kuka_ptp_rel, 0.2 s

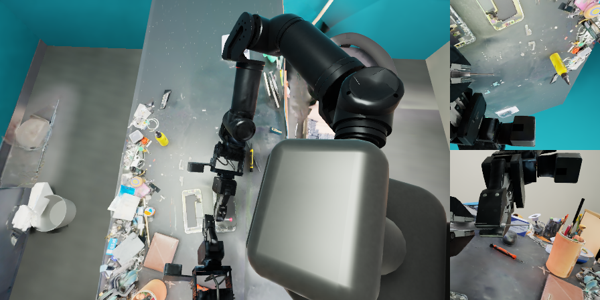R joints 109 -133 -49 -118 -110 -5 22, 196 30 163, -13 96 -26, 40 -19 -90, 9. L joints -34 74 -98 -137 100 -12 4, 225 52 176, 37 -82 -44, -19 -53 83, 9. Camera 178 26 897, 9 -28 -96, -95 -30 0

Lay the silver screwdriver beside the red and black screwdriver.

R: PTP_REL {A1 -0.36, A2 -0.06, A3 0.01, A4 0.12, A5 0.19, A6 0.55, A7 0.22}
R: GRIP(29.7)
L: PTP_REL {A1 -0.08, A2 0.15, A3 0.08, A4 -0.15, A5 -0.32, A6 -0.09, A7 0.07}
L: GRIP(0.0)
